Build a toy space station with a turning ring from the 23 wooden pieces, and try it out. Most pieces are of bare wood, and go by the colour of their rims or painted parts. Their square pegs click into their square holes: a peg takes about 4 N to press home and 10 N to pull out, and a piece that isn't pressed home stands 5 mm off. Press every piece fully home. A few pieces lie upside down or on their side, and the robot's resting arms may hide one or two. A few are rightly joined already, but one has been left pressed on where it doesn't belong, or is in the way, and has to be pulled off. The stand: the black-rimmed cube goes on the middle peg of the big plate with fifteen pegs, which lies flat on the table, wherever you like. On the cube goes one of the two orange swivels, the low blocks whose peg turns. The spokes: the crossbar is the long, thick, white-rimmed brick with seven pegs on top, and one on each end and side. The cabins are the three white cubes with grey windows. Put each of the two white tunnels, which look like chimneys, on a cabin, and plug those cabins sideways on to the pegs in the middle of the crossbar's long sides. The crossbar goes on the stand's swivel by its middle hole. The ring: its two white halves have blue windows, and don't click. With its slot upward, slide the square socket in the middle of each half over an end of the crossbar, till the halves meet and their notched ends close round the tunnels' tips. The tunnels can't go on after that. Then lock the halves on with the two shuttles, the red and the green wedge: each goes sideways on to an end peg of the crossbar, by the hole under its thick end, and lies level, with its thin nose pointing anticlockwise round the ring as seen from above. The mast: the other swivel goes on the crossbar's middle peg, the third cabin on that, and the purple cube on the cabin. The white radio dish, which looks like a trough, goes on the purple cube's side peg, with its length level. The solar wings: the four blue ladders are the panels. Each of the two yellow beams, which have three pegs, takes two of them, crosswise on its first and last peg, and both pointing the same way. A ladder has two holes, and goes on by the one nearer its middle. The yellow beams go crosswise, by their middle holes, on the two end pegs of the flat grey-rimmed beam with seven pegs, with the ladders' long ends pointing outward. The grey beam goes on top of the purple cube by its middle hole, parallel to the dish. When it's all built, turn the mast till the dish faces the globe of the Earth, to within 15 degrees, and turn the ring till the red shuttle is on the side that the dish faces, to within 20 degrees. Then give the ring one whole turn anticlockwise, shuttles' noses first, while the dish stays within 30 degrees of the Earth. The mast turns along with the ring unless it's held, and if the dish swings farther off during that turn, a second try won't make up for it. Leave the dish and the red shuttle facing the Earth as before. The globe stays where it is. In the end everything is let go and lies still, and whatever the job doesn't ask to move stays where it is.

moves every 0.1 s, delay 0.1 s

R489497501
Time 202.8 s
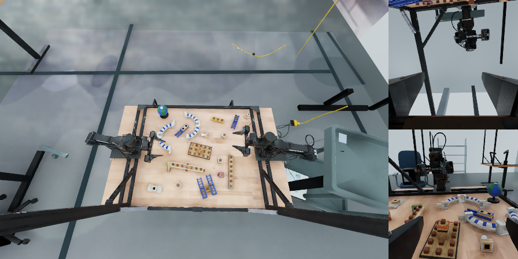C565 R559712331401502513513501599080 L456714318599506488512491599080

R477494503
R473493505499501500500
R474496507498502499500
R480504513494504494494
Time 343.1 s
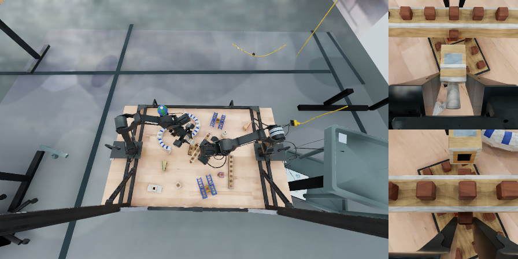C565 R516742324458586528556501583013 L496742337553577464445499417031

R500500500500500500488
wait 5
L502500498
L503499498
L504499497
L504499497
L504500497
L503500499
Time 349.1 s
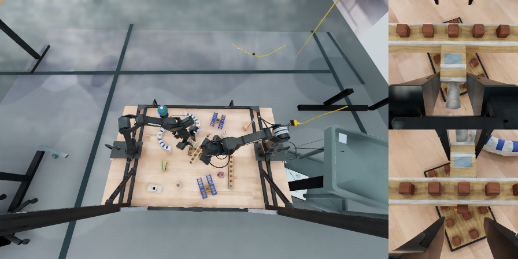C565 R519732322459587527556501583037 L501742333552577463444498417031

R524488517498502493500
R524490518498502492507
R527493520497502491507
R526495519497502492505
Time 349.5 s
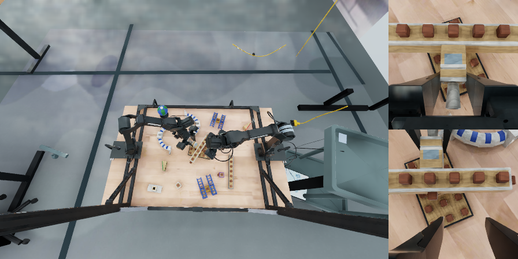C565 R529727329469591525558497581041 L501742333552577463444498417031

R526497518496503491505
R528500520495504489500
R524500518495503491500
R523502518494503491500
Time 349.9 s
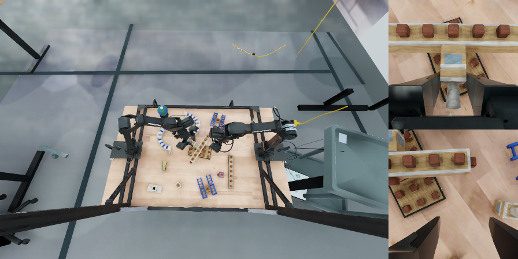C565 R540726337482596521562494579047 L501742333552577463444498417031

R526505519492504489500
R519504515494504492500
R516507514493504492507
R518511517490505491507
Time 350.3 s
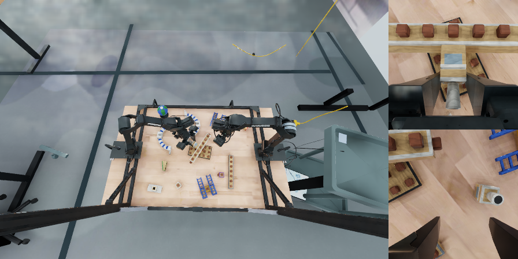C565 R549727343495599513565494576048 L501742333552577463444498417031

R519516520488507490500
R512517517489506492500
R507514512492504495500
R503513509494502497500
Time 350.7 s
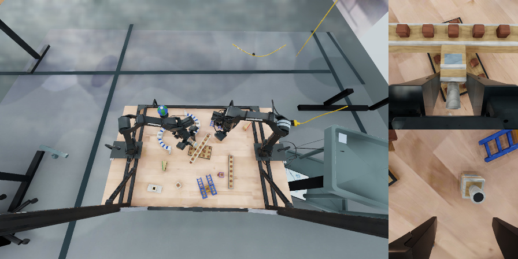C565 R556733350507600498571497571053 L501742333552577463444498417031

R501513508496502498500
R500512508497502498500
R499509506497502499500
R499507505497501499500
